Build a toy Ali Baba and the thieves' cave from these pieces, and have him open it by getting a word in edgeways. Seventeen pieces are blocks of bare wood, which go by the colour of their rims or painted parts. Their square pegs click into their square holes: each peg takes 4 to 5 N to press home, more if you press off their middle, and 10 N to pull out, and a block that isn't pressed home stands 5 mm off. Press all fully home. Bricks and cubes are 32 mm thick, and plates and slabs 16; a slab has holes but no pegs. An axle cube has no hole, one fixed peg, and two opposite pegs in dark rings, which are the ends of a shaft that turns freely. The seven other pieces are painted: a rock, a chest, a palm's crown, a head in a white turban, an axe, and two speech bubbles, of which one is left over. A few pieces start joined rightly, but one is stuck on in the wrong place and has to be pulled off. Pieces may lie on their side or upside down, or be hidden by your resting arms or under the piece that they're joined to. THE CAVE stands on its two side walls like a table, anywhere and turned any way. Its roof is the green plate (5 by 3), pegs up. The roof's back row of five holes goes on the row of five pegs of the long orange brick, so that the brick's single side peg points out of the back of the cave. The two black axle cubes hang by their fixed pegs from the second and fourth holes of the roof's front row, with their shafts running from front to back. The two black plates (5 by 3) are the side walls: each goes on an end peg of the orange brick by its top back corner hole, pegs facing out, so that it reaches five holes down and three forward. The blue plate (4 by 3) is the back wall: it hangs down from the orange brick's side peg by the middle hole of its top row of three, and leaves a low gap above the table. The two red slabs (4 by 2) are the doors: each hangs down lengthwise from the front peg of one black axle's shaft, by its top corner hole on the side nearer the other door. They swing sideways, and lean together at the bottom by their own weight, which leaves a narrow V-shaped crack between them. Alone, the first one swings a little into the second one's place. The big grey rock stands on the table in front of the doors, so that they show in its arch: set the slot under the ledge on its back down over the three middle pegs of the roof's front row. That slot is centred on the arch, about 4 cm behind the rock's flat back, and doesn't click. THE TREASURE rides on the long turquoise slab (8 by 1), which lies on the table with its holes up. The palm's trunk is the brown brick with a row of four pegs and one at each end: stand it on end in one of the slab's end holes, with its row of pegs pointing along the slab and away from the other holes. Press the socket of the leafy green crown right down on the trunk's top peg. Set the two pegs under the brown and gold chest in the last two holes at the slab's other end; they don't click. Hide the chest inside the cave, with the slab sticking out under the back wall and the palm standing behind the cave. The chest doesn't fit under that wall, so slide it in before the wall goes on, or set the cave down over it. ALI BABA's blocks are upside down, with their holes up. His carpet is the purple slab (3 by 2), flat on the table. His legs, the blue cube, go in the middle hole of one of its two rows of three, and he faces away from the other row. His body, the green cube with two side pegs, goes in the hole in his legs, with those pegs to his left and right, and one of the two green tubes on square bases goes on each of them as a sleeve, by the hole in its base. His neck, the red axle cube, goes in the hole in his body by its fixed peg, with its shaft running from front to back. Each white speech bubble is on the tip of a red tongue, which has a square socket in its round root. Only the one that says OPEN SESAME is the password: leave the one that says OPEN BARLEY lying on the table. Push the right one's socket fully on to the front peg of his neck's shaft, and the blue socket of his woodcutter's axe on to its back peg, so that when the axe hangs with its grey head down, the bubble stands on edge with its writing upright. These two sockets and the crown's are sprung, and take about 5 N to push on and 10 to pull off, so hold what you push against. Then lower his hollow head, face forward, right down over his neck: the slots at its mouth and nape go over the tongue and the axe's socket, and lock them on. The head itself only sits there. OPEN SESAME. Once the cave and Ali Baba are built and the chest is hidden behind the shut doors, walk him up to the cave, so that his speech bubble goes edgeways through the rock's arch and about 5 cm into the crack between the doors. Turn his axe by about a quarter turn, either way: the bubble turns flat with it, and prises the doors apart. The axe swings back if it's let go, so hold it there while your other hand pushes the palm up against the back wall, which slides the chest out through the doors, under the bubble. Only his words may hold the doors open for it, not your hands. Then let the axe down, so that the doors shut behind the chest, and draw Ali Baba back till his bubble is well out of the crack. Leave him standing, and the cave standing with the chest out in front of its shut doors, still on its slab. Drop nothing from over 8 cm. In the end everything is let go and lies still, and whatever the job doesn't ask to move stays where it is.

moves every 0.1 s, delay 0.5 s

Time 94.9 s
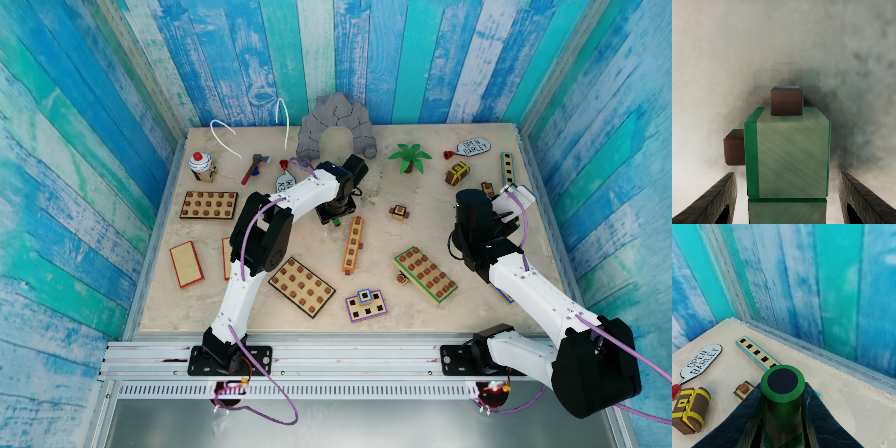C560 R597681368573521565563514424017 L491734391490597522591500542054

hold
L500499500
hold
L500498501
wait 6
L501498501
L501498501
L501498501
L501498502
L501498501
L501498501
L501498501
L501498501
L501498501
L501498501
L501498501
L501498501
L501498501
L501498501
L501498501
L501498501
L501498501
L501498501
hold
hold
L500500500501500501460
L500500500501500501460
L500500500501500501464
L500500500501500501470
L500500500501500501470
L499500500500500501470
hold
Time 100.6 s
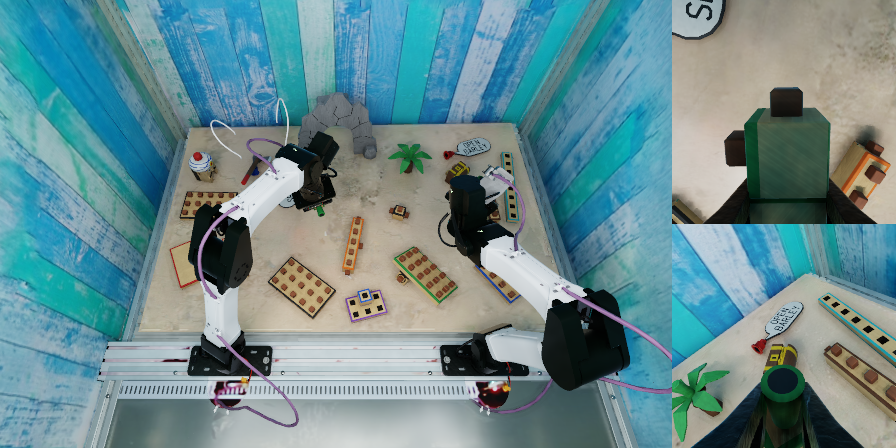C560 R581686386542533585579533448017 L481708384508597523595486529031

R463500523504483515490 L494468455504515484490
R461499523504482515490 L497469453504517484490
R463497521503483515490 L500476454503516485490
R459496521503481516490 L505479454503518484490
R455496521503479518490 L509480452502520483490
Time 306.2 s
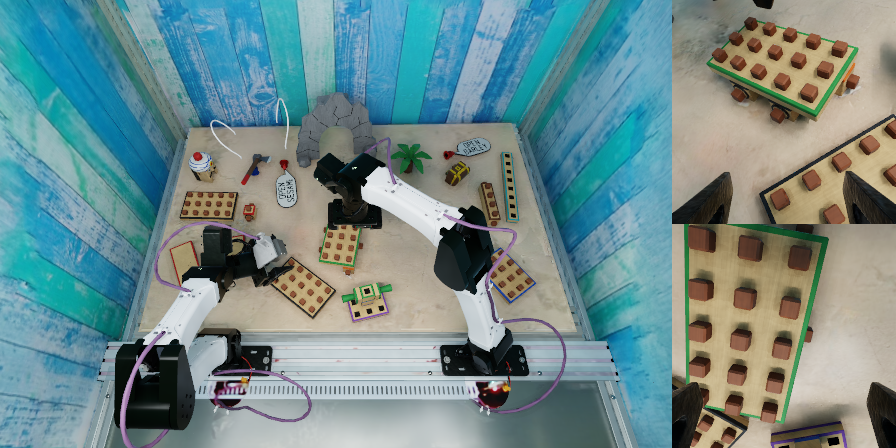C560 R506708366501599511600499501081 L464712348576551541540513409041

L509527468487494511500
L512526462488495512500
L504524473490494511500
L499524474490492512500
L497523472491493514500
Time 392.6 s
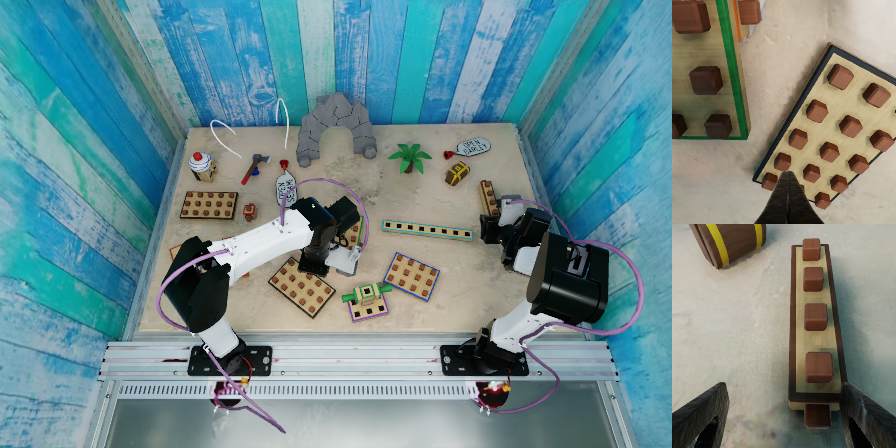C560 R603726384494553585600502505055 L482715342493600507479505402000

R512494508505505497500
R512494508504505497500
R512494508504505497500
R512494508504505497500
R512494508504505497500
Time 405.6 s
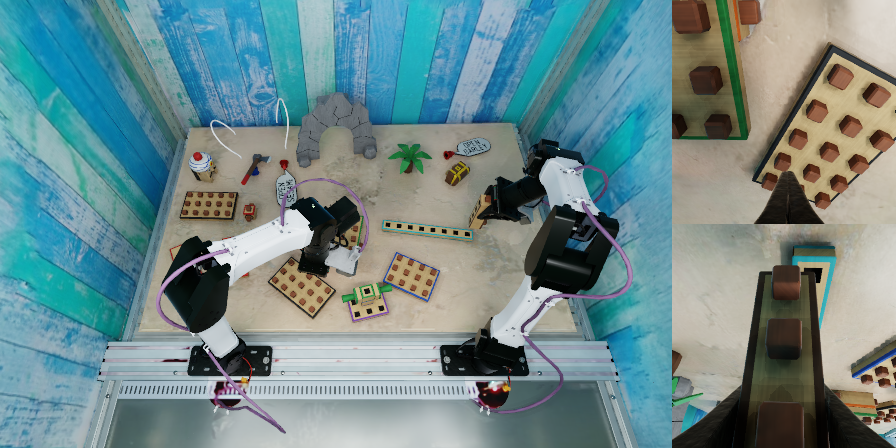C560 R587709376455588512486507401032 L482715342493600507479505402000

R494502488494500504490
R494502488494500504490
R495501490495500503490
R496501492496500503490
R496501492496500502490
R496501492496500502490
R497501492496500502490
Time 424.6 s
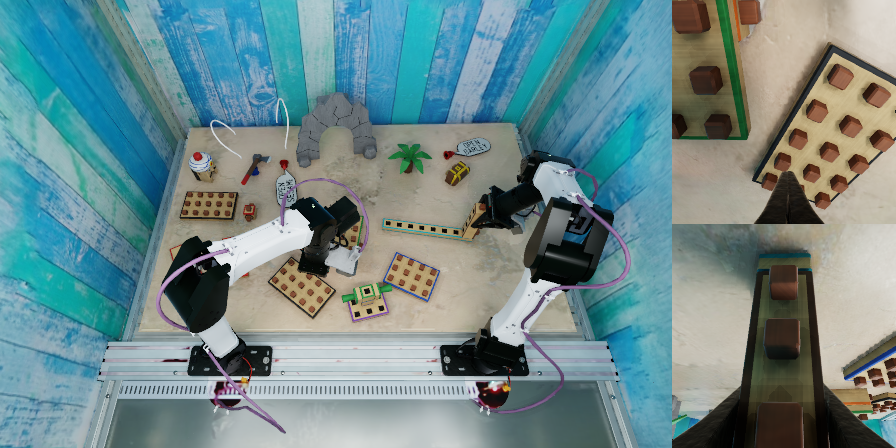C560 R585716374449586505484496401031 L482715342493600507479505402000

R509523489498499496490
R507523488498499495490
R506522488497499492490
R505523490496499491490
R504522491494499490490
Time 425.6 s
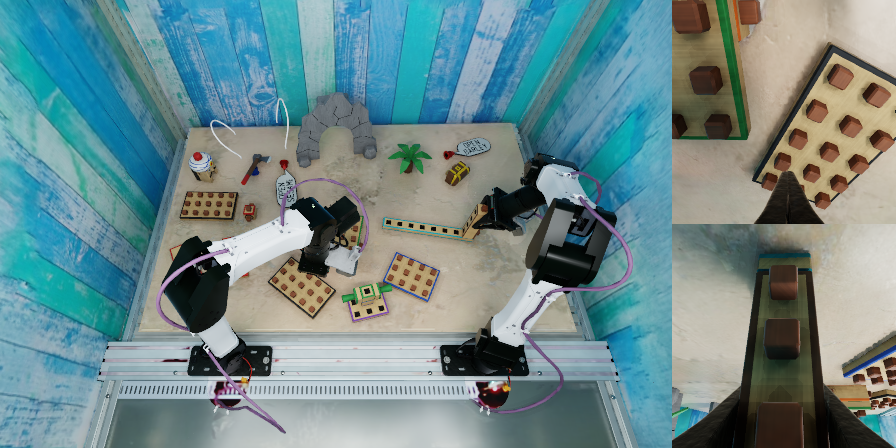C560 R586716373447584508484499401031 L482715342493600507479505402000

R510522493493500496490
R510522493493499496490
R508522493494499495490
R508522493494499495490
R508522493494499495490
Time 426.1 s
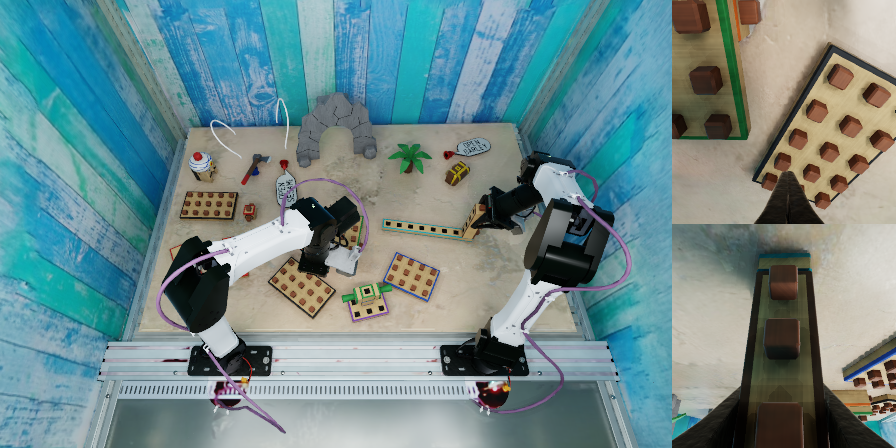C560 R585716373449586507484498401031 L482715342493600507479505402000

R508522493494499495490
R508522493494499495490
R508522493494499495490
R508522493494499495490
R508522493494499495490
R506515495496499497490
R503508497498500498490
R502504499499500499490
R500500500500500500490
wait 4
R500499500500500500525
R500497499500500500525
R500497499500500500522
R499495499
R499495499
R499495499
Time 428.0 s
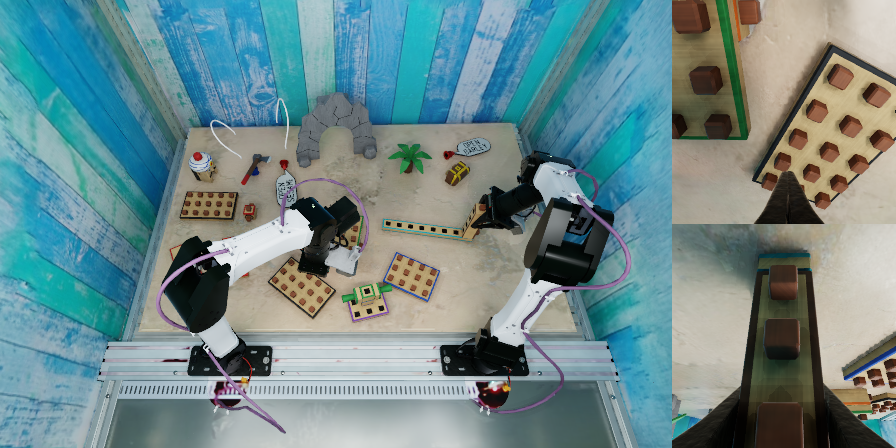C560 R585716373449586506484497401032 L482715342493600507479505402000

R500495499
R500495499
R499495499
R499495499
R499495499
R499495499
R499495499
R500495499
R500495499
R499495499
R499495499
R499495499
R500495499
R500495499
R499495499
R499495499
R499495499
R500495499
R500495499
R499495499
R499495499
R504487499
R510478498
R515469498
R518465496
R513464492502499499500
R507464489503498497500
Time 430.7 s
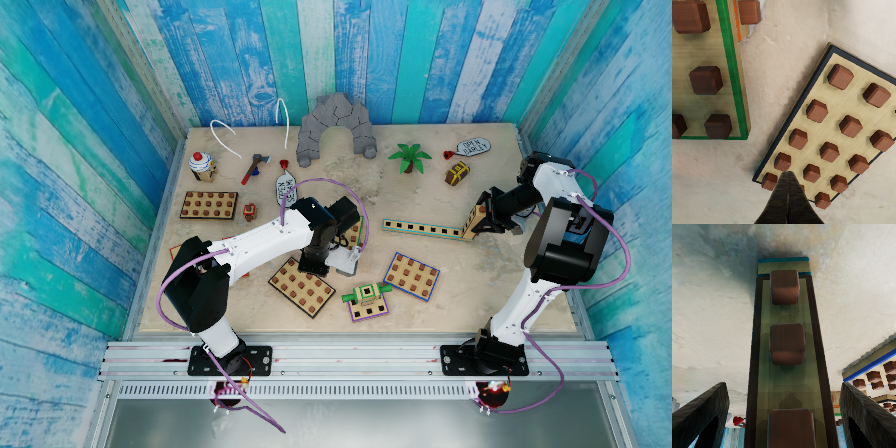C560 R585716373450586505484497401055 L482715342493600507479505402000

R501460488509496494500
R499453491514495492500
R500451494519493490500
R500454497521491489500
R501463502521489488500
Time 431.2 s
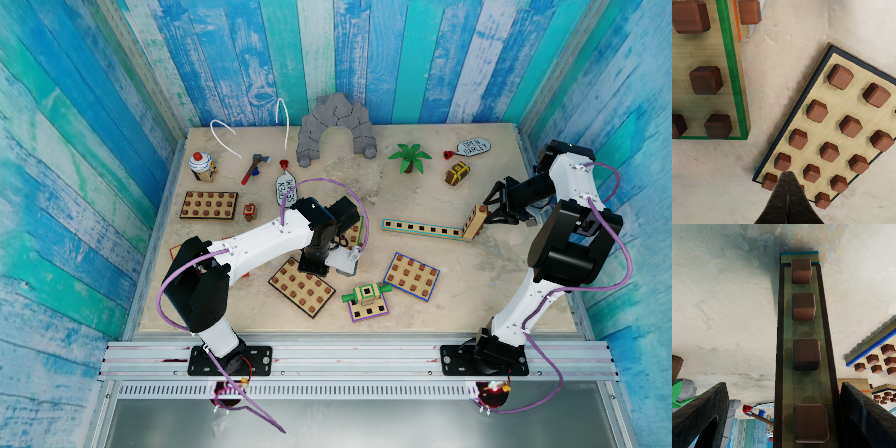C560 R591706374451587509483500401055 L482715342493600507479505402000

R502469506521487487500
R505475513522485486529
R506479519523483486529
R506482525523480485515
R506485528523479485500
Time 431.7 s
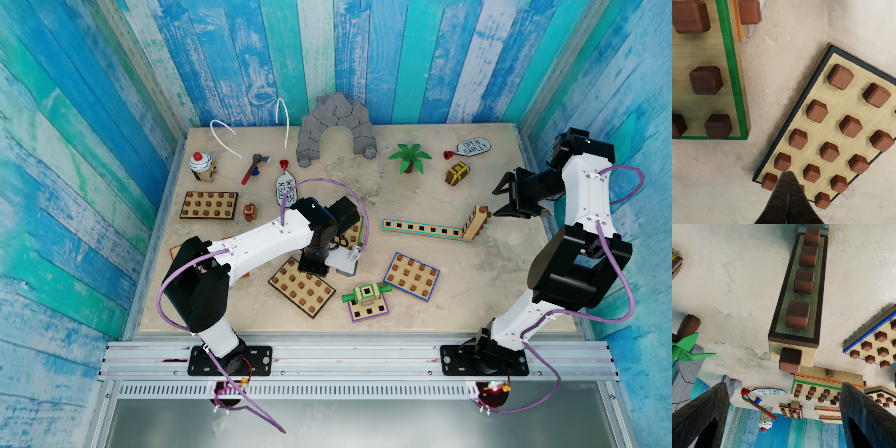C560 R591689371458588524491522403055 L482715342493600507479505402000

R506487532524478484500
R506490534523477484500
R506494536522476484500
R506498538521475484500
R507503540520475484500
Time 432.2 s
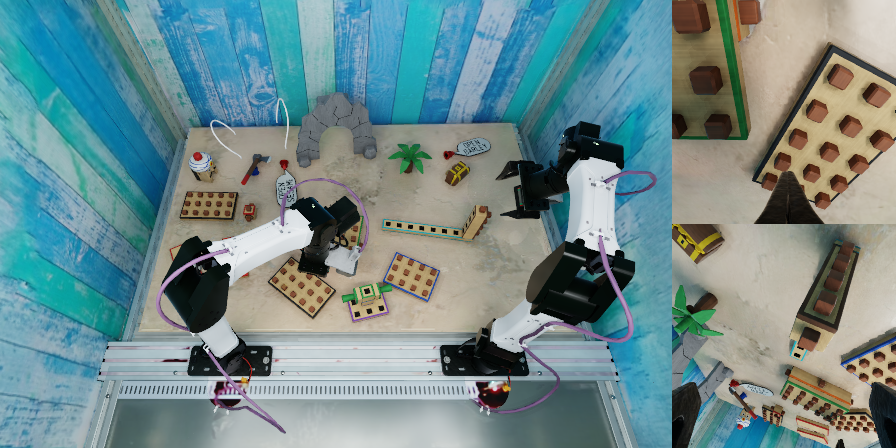C560 R592684373464587533509538408083 L482715342493600507479505402000

R507506541520475484500
R506507542520474484500
R506507542520474484500
R505509542520474485500
R504509542520473485500
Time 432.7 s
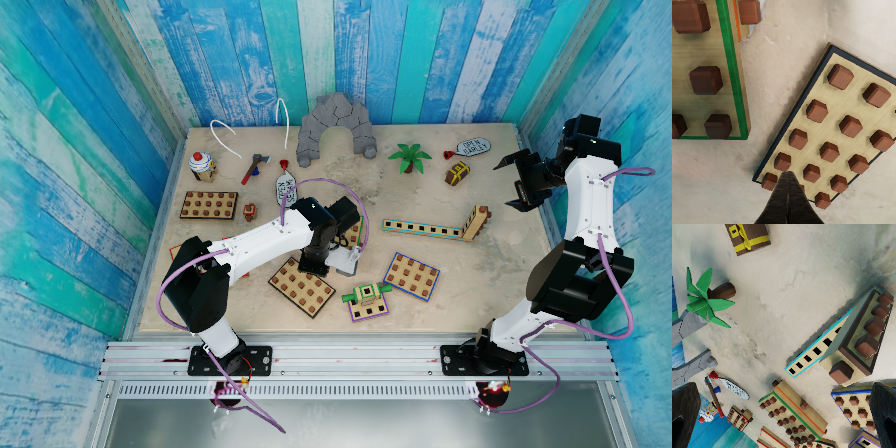C560 R594684381467585541540552425084 L482715342493600507479505402000

R502509541521473486500
R500509541521472486500
R499510540521472487500
R497511540521472487500
R496511539521472488500
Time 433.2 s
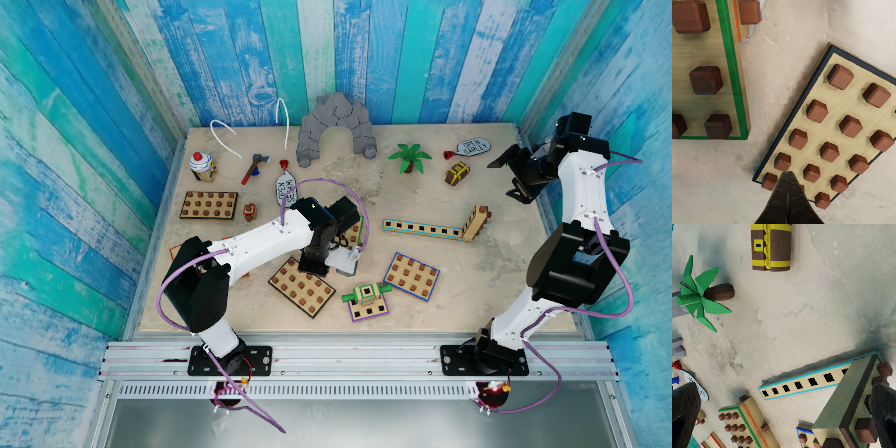C560 R596690389467584543563554444084 L482715342493600507479505402000

R495511539521471488500
R494511537522471489500
R494511537522471489500
R493511535522472489500
R492512534522472489500
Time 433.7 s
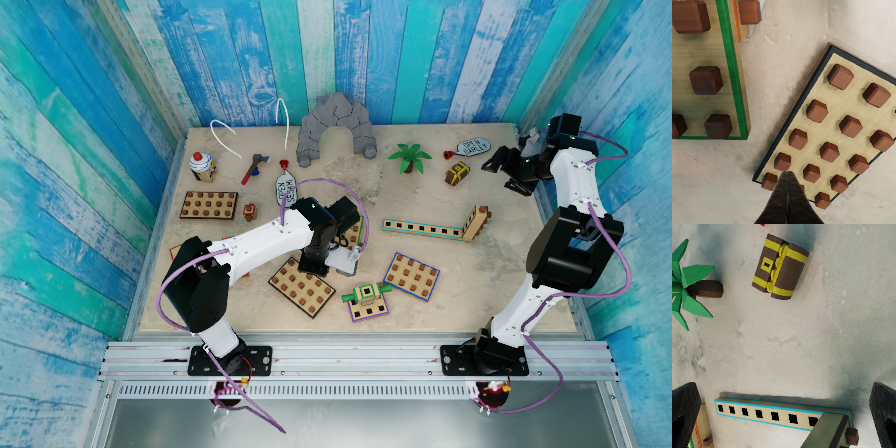C560 R598698398467583545583548473084 L482715342493600507479505402000

R491513533522471489500
R490513532522471490500
R490514530522472490500
R489512530522472490500
R490505526519478493500
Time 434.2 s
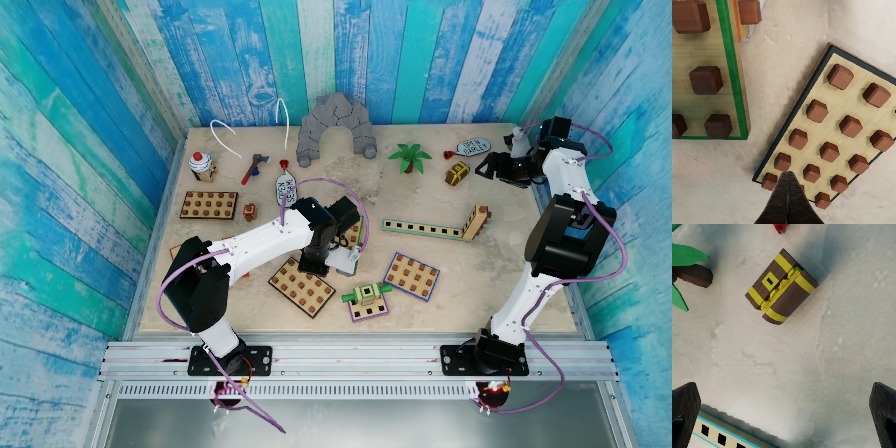C560 R598706405464581547592539505084 L482715342493600507479505402000

R489505524518480494500
R489503523518481495500
R490502521516483496500
R489504519515484496500
R489505518514485497500
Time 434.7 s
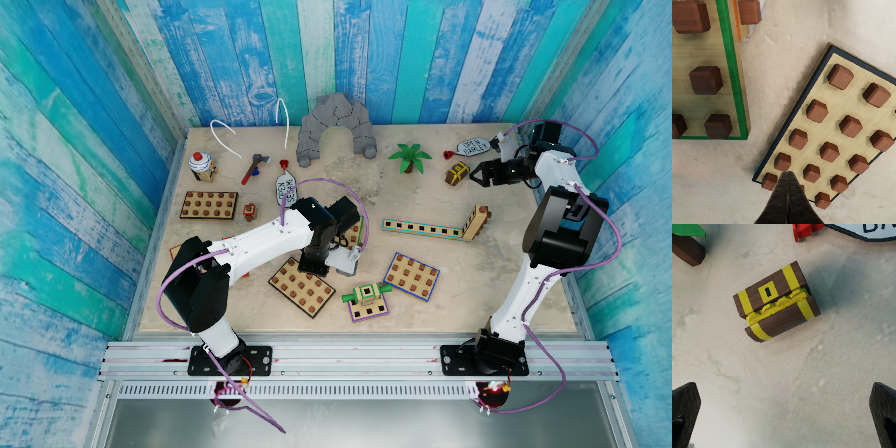C560 R598715411459578547589523539084 L482715342493600507479505402000

R489504518514486497500
R489505517512486498500
R489507515512487498500
R488506515511487499500
R489504515512488499500
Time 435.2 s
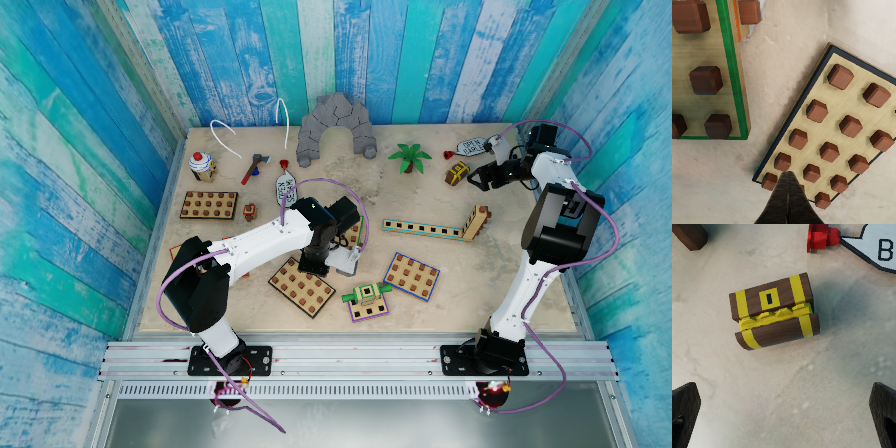C560 R597717414457576549583512554084 L482715342493600507479505402000

R489503514510490500500
R489501513509492501500
R489501511507494502500
R489501511506494502500
R490501510506495502500
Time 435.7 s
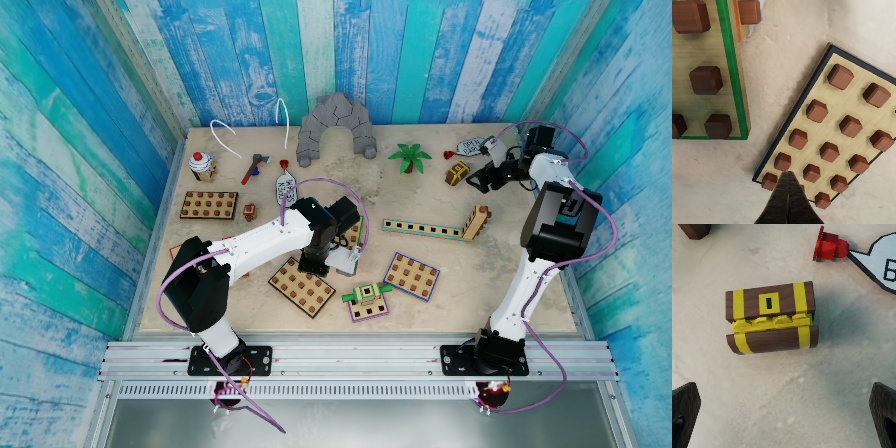C560 R597719416456575550578505562084 L482715342493600507479505402000

R490501510506495503500
R490501510505495503500
R490501510505495503500
R490501510505495503500
R490501510505496503500
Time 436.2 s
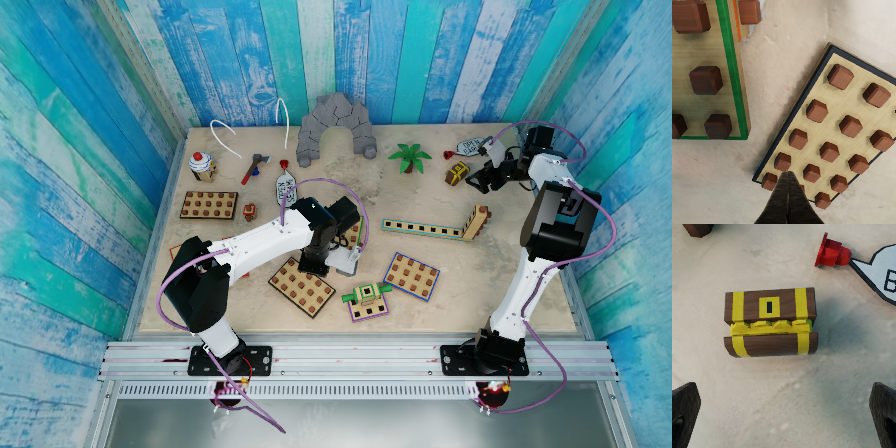C560 R596719416455574550576501565084 L482715342493600507479505402000

R490500510505496503500
R491500510505496503500
R490500510505496503500
R490500510505496503500
R491500510505496503500
R491500510505496503500
R490500510505496503500
R490500510505496503500
R490500510505496503500
R490500510505496503500
R491500510505496503500
R492500509505496502500
R495498507504497501500
R497496506504498500500
R498497506504498500500
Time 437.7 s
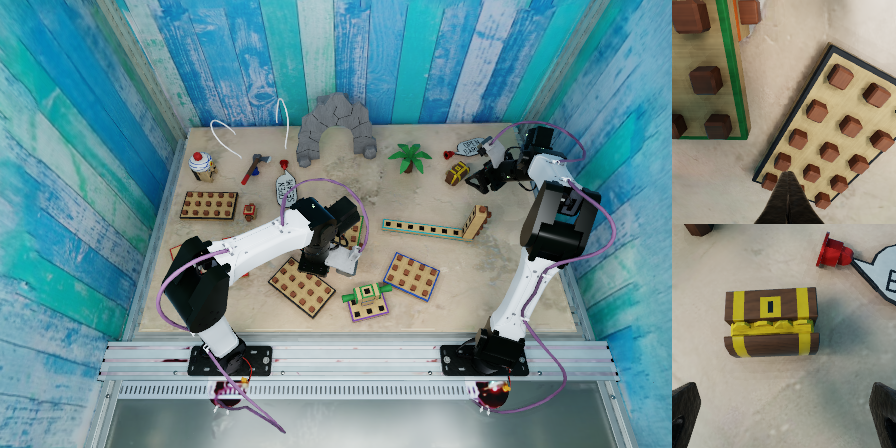C560 R596719416455574550575501566084 L482715342493600507479505402000

R498497506504498500500
R498497505503498500500
R498497505503498501500
R498497504503499501500
R492503507
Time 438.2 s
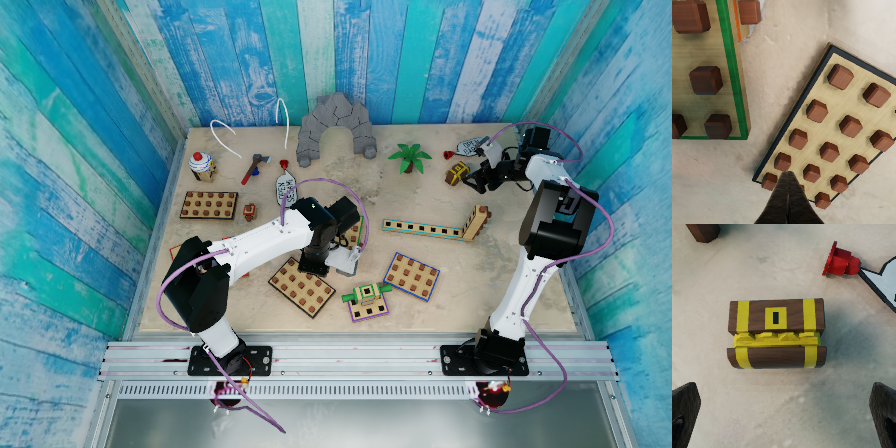C560 R594720417453572550574502567084 L482715342493600507479505402000

R487509510
R483515512
R483521512
R489520508
R494518507
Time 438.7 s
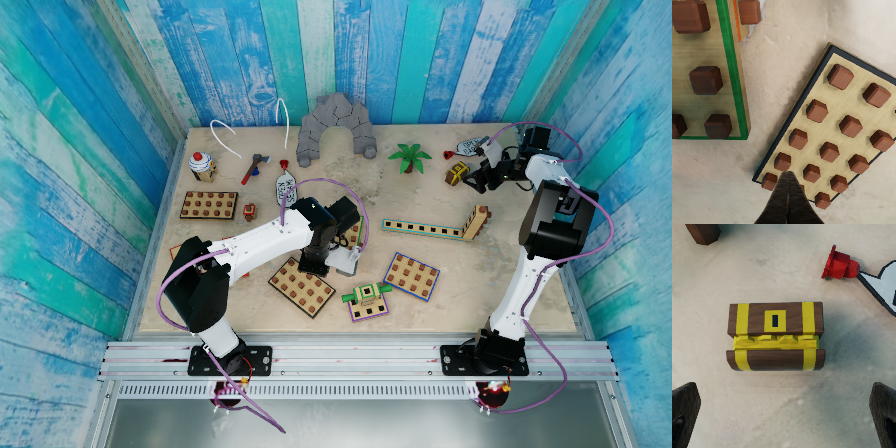C560 R594720418452571551574500568084 L482715342493600507479505402000

R496515507
R497513506
R496514506
R497513506
R499511506
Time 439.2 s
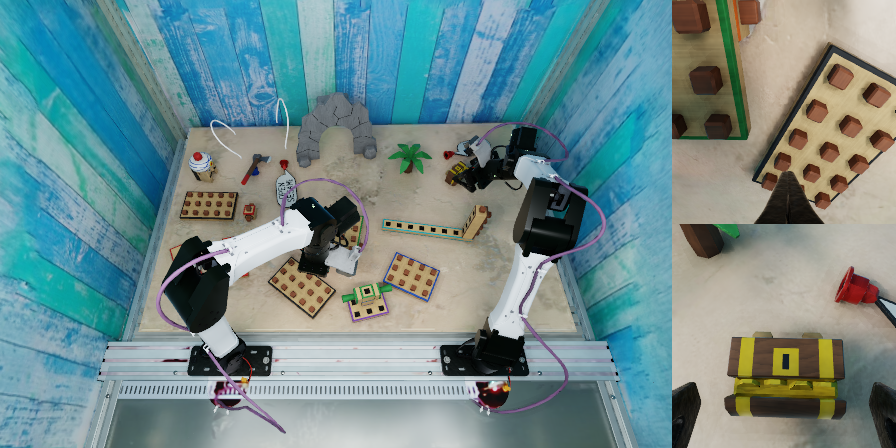C560 R588723422451570551571499570084 L482715342493600507479505402000

R499511506
R499510507499503498500
R499509508500502498500
R499509509500502498500
R501506508501503498500
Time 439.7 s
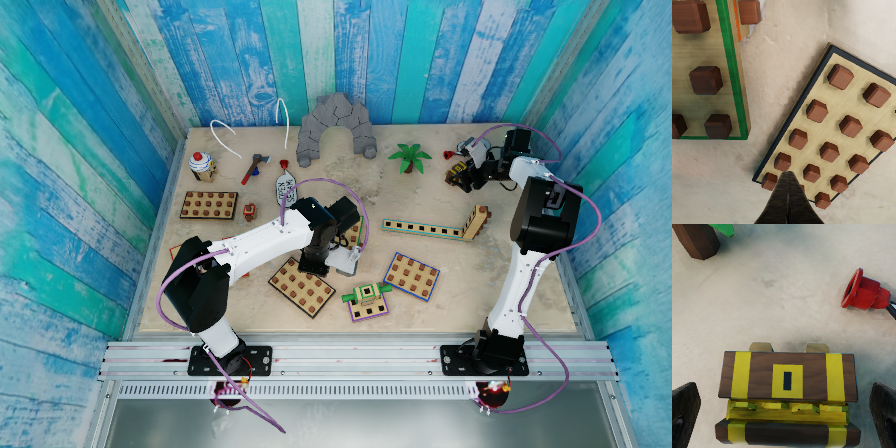C560 R586727423450570551571500570084 L482715342493600507479505402000

R504502509501503498500
R504499508502503498500
R504500507501503498500
R504500507501503498500
R504500506501503498500
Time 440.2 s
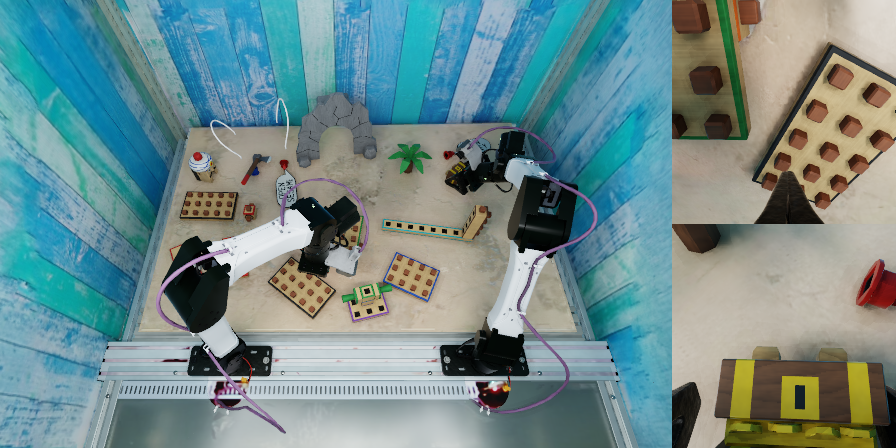C560 R585730424449570550571501570084 L482715342493600507479505402000

R504500507501503498500
R504500506501503499500
R504500506501503499500
R503500506501502498500
R503500506501502498500
R504500506501502498500
R504500506501502498500
R504500506501502498500
R503500506501502498500
R503500506
R503500506
R503500505
R502501505
R502501504
R502501504
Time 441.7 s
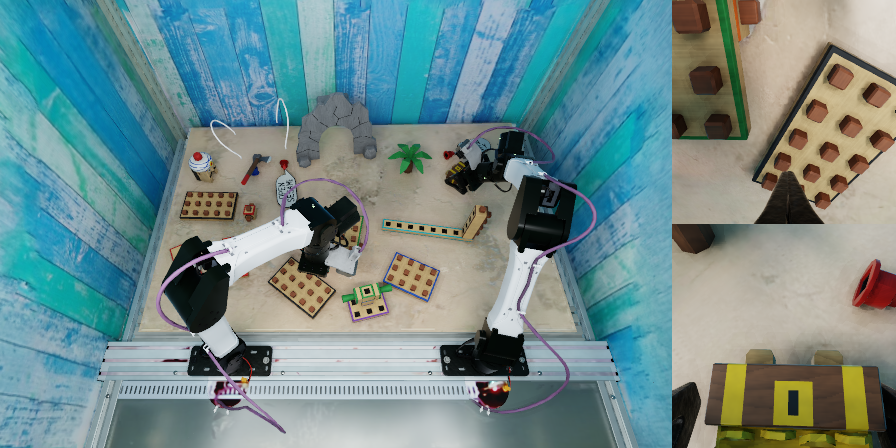C560 R585730425450570551572501570084 L482715342493600507479505402000

R502501504
R502501504
R502501504
R502501504
R501500503
R501499502
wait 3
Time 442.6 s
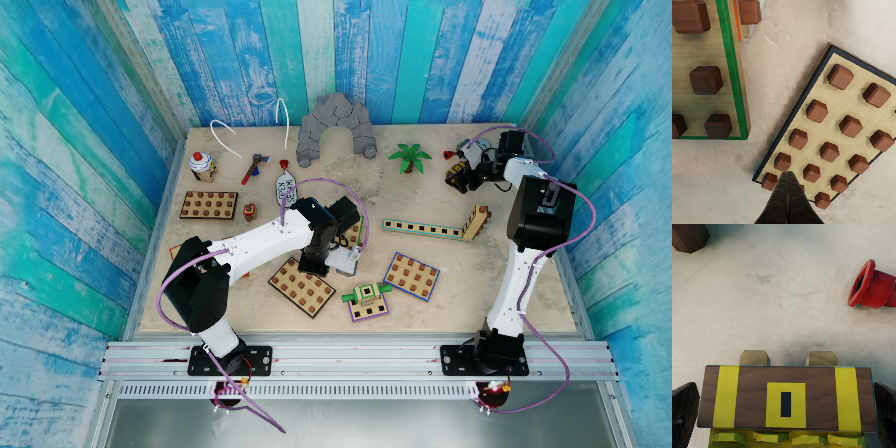C560 R585730425451571551572500569084 L482715342493600507479505402000

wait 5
R500499500500500500460
R500500500500500500460
R500500500500500500460
R500500500500500501460
R500500500500500501460
R500500500500500501460
